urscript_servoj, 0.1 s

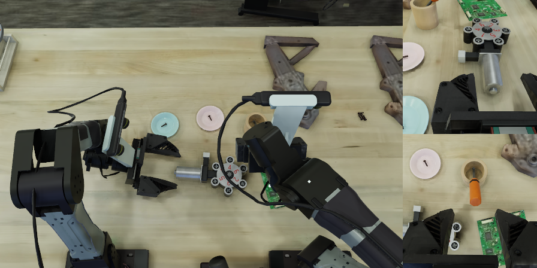R joints 39 61 51 -46 24 31, 268 -130 146, 64 1 -77, 1 -100 0, 61. L joints 5 110 48 -57 70 119, 229 89 58, -8 -95 -30, -100 8 1, 69. Camera -14 7 893, 38 1 -93, 1 -100 -1
servoj([0.6782, 1.0728, 0.8860, -0.8003, 0.4131, 0.5360]) # right
rq_move(87) # right
servoj([0.0853, 1.9214, 0.8438, -0.9955, 1.2290, 2.0825]) # left
rq_move(65) # left

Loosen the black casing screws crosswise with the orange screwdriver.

servoj([0.6560, 1.0692, 0.8649, -0.7674, 0.3865, 0.4958]) # right
rq_move(140) # right
servoj([0.0797, 1.9291, 0.8415, -0.9672, 1.2265, 2.0725]) # left
rq_move(69) # left
